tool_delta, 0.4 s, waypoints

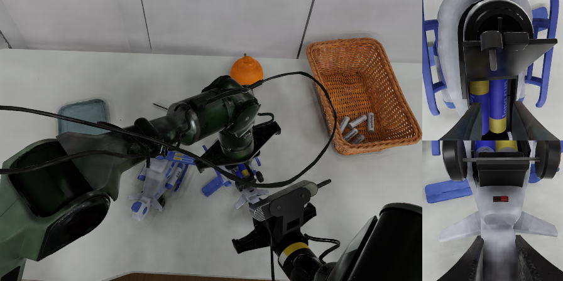R 91 700 237, -35 56 75, 90 0 43, 16. L 57 650 311, 14 99 6, 89 -15 42, 21. Camera 761, 0 88 48, 100 0 0

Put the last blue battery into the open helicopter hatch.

R498500500500497499484 L500506473500500500499
